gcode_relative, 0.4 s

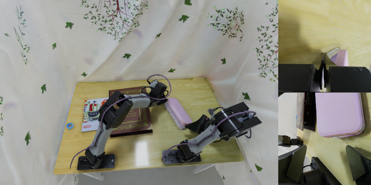R 141 -303 65, 61 71 -35, 11 -51 -85, 86. L 359 -198 29, 58 -45 -68, 4 -82 58, 0. Camera -169 -17 908, 56 -1 -83, -6 -100 -3

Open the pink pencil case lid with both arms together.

T1 G91 G1 X-0.1 Y0.1 Z0.5 A0.0 B0.0 C0.0 S87.0
T2 G91 G1 X-0.2 Y0.5 Z0.1 A0.3 B0.2 C0.1 S0.0
